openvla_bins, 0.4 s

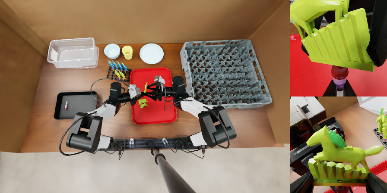R 11 -34 778, -97 -6 22, 19 -73 65, 54. L -9 -14 816, 92 -17 36, 29 90 -31, 9. Camera 895, 0 -31 -95

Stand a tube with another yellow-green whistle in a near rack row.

128 128 128 167 130 120 109 128 128 127 128 128 128 7
